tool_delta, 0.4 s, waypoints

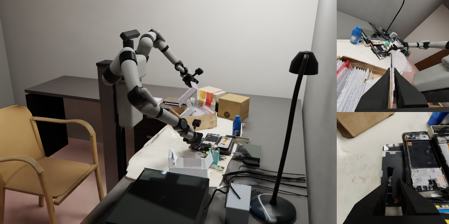R 161 814 1706, 29 71 64, 91 0 -41, 25. L 163 584 2090, 14 23 -96, -73 -64 -25, 9. Camera 846, 0 34 94, 100 0 0

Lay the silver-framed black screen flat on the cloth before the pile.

R492493477500498501504 L500500500500500500491
